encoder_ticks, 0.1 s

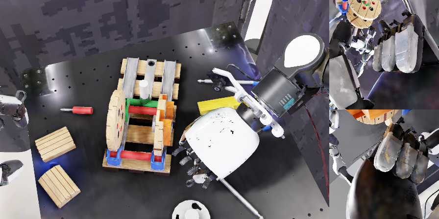R joints -24 -74 85 -107 70 -14, 398 -79 49, -16 -4 -99, 36 -93 -2, 27, tips 33 96 71, 33 43 77, 25 75 6, 39 75 -6, 52 74 -22. L joints 35 -36 63 32 -32 15, 456 211 183, 0 -65 -76, 91 -32 27, 47, tips 22 -104 71, 21 -32 73, 23 -72 9, 39 -70 -3, 56 -67 -12. Camera 171 74 698, 47 -14 -87, -29 -96 0
1772,1210,3016,826,2845,1893,27,33,96,71,33,43,77,25,75,6,39,75,-6,52,74,-22,2445,1637,2759,2414,1679,2215,47,22,-104,71,21,-32,73,23,-72,9,39,-70,-3,56,-67,-12

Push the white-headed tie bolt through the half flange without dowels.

1771,1186,3048,809,2878,1876,30,33,96,71,33,43,77,25,75,6,39,75,-6,52,74,-22,2445,1637,2759,2414,1679,2215,53,22,-104,71,21,-32,73,23,-72,9,39,-70,-3,56,-67,-12
